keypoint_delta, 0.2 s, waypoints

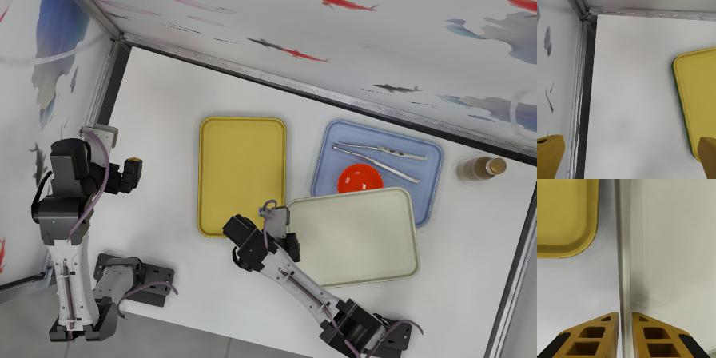R 35 1435 -106, 32 95 -1, 94 -32 13, 8. L -341 1222 98, 11 87 48, 97 0 -22, 94. Camera 1543, -1 100 4, 100 1 0

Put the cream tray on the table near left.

R527523503503499494488504479 L500500500
